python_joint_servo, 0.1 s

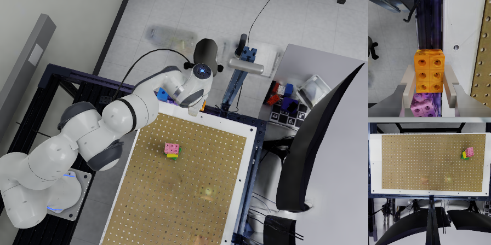R joints 42 53 11 -77 -12 129 104, 476 562 30, 1 0 -100, -5 -100 0, 40. Camera 530 105 1236, -8 28 -96, 96 26 0
arm.servo_j([0.730, 0.924, 0.190, -1.352, -0.206, 2.256, 1.813])
arm.gripper.move(0.040)

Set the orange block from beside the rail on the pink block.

arm.servo_j([0.722, 0.867, 0.205, -1.350, -0.191, 2.183, 1.804])
arm.gripper.move(0.000)
